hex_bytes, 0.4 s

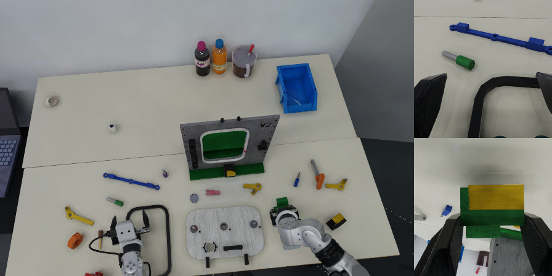R 212 971 227, 9 83 54, -97 20 -15, 48. L -265 977 210, -24 33 91, 97 5 24, 83. Camera 1017, -2 90 44, 100 2 0

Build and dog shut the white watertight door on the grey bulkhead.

75A85F7425BB865A14956800800800800800800000
